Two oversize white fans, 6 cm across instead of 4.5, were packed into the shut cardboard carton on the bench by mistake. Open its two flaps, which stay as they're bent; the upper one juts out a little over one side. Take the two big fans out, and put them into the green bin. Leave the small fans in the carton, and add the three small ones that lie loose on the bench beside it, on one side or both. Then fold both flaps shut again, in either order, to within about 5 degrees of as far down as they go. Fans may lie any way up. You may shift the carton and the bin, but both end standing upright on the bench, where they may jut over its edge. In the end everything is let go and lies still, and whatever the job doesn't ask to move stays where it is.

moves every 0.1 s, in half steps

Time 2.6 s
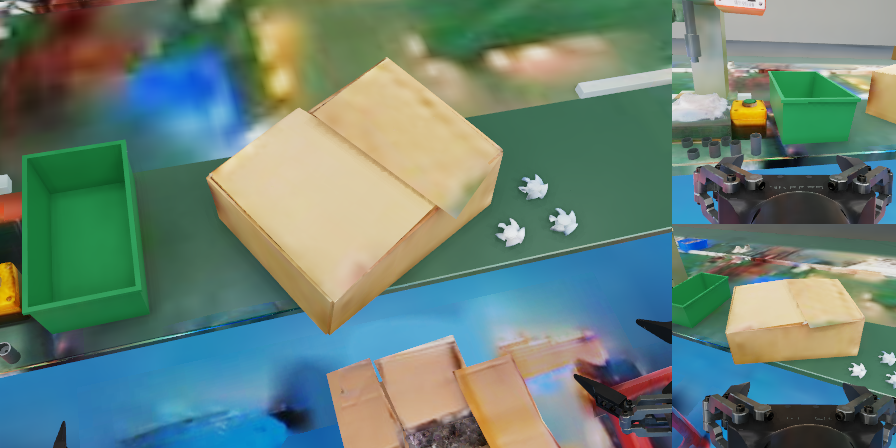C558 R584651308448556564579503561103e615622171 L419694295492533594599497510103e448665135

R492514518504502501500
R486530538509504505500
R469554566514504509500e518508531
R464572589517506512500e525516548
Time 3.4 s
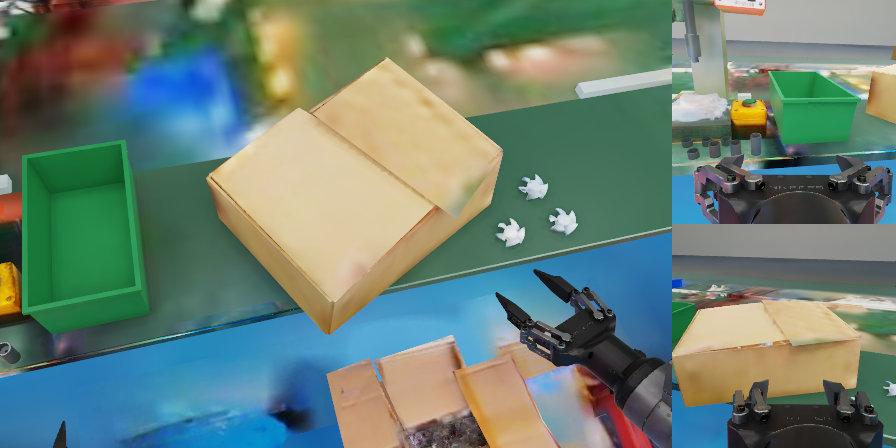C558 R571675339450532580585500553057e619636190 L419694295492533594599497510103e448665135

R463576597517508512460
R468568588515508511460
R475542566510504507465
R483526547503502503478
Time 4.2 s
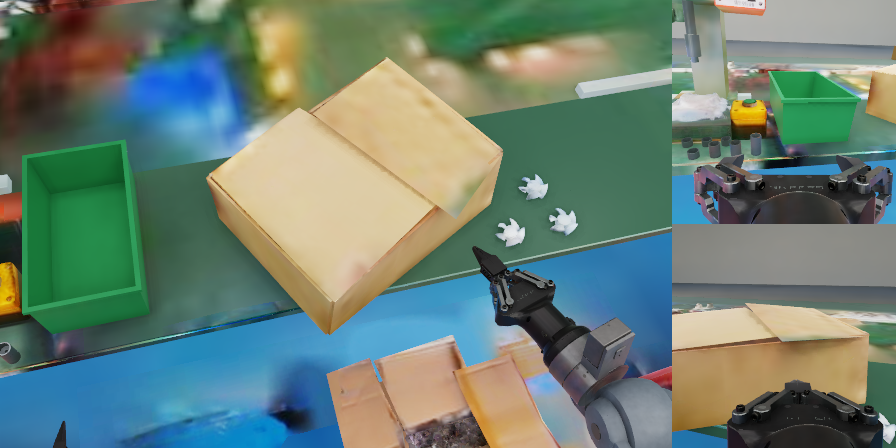C558 R564687357452521585587500549000e616650207 L419694295492533594599497510103e448665135

hold
R489502522
R479502541
R471500558
R469502564
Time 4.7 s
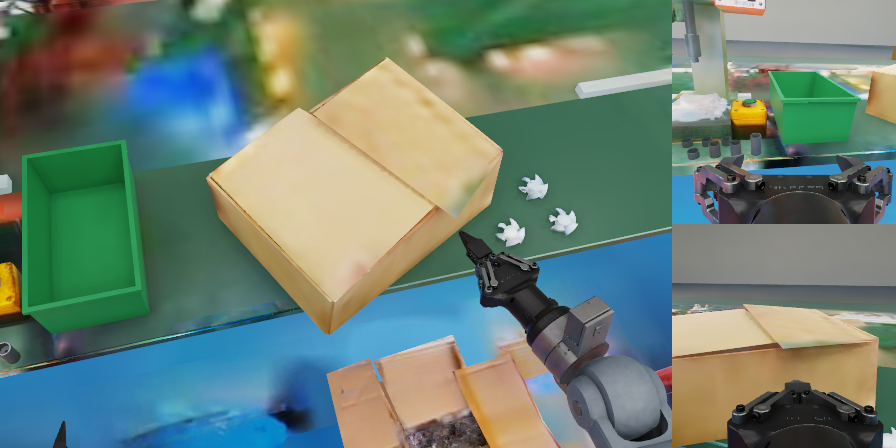C558 R559687365452521585587500549000e614653214 L419694295492533594599497510103e448665135

R479492548
R490480531
R495462515
R497446510499498497500
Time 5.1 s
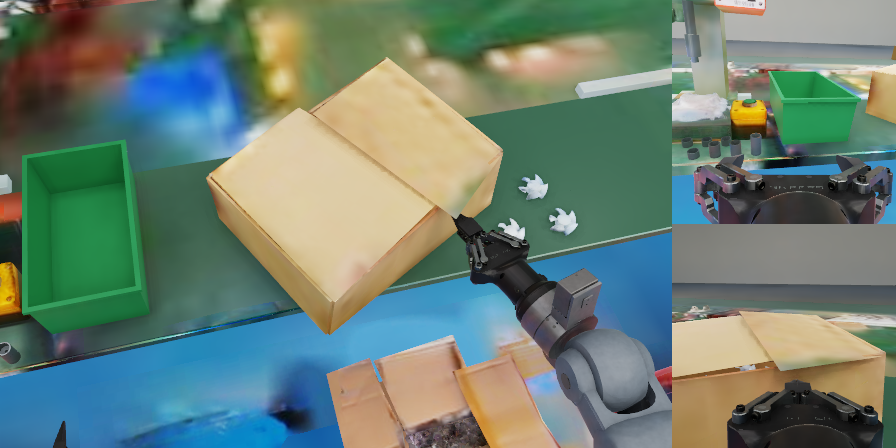C558 R557683371452522585587501549000e614654220 L419694295492533594599497510103e448665135

R495420517497492497500
R494408525493490496500
R511394537495490494500
R527394540495490494500
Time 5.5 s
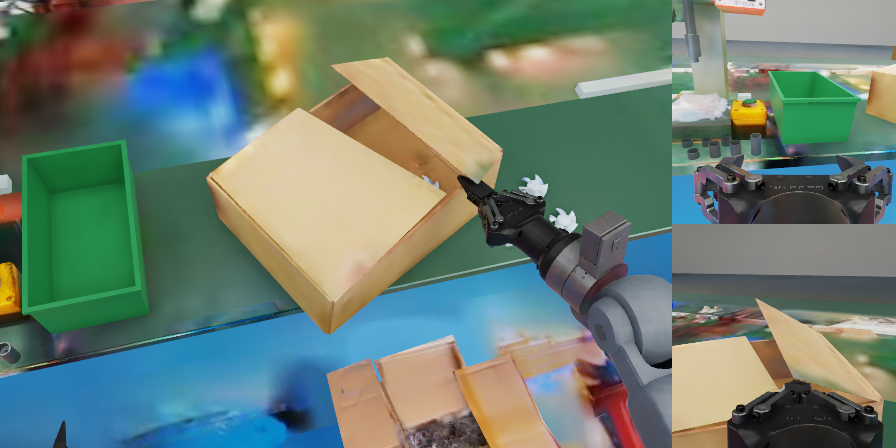C558 R557666376447528580583501555000e619646228 L419694295492533594599497510103e448665135

R551406552494492494500
R561416559495494494500
R575436568495496494500
R582454572494494494500
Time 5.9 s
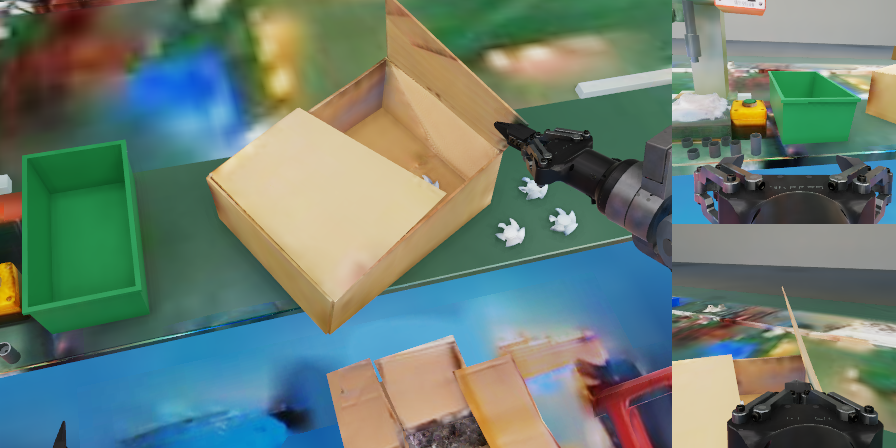C558 R568651387442533574579500561000e623635241 L419694295492533594599497510103e448665135

R587472576494496494500
R591482577494498494500
R569494560495498496500
R553494544
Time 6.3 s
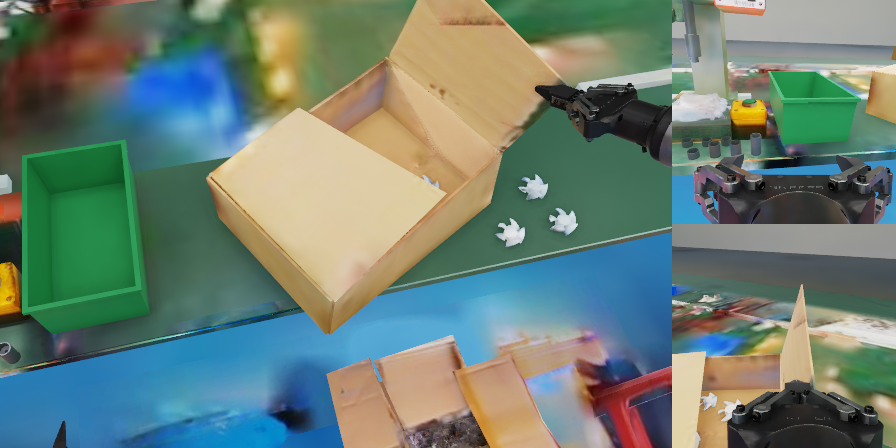C558 R581648398441539571577499564000e620629255 L419694295492533594599497510103e448665135

R510498507496498501500
R481494481493498502500
R446508458477488505500
R428526444463480510500e500476521
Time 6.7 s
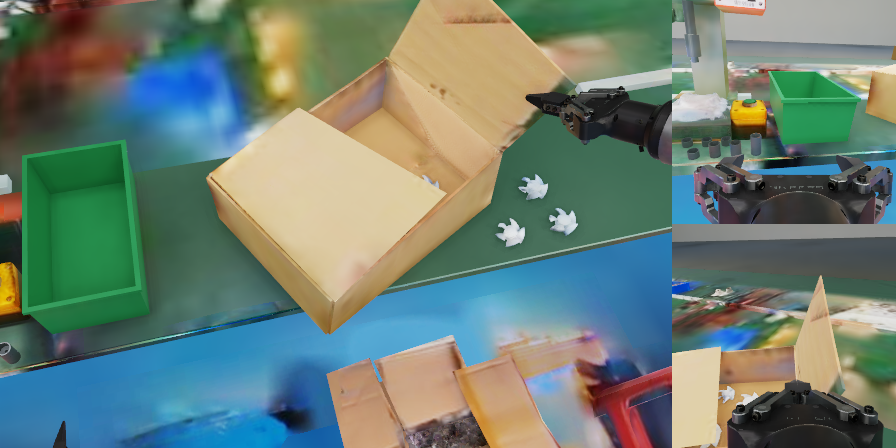C558 R575650394436545562573511568000e619628258 L419694295492533594599497510103e448665135

R421536444454474513538e484476545
R425550445448472513538
R421552452445472514540
R423554453445472516540
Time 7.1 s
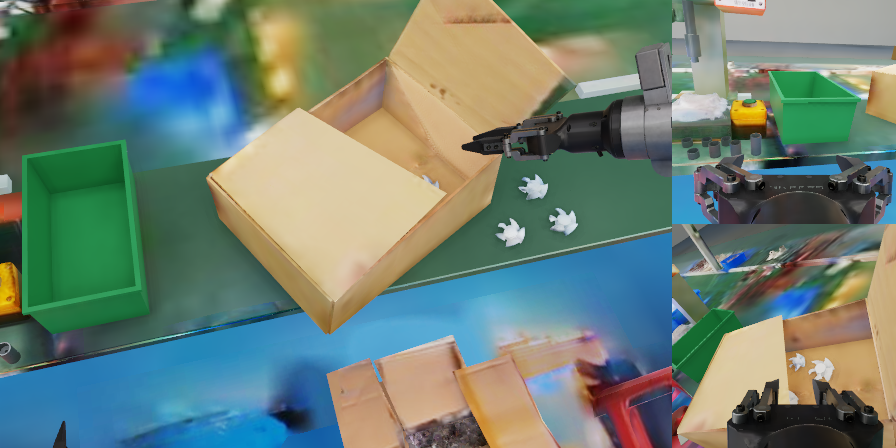C558 R559660382422554531556540572038e614623269 L419694295492533594599497510103e448665135

R437552461452478512540
R448552471460484506540e442462572
R461538484476490503526
R474526496487496500513
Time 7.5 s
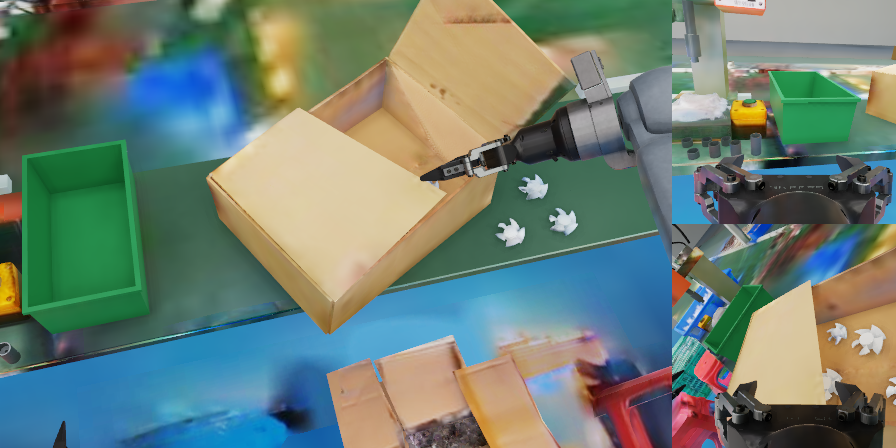C558 R545670375416553503543564564090e604616283 L419694295492533594599497510103e448665135

R491510501
R496502501
hold
hold
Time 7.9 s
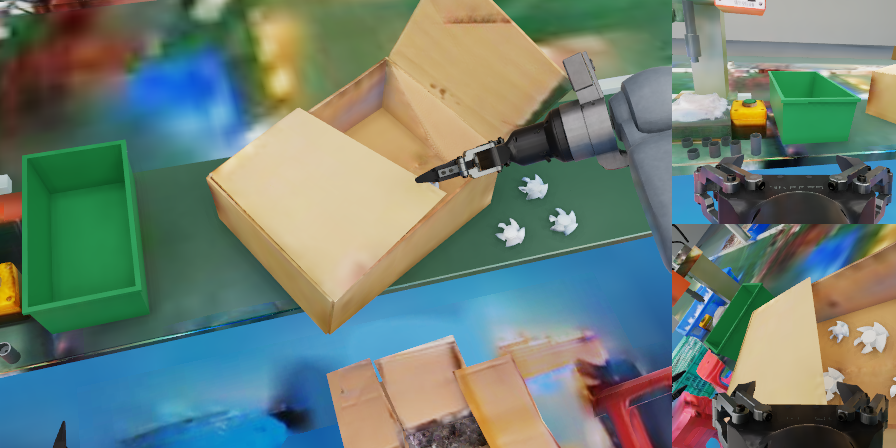C558 R543671375415553502542565563091e602616285 L419694295492533594599497510103e448665135

R504498501
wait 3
R483512501
R462526501
R440540496
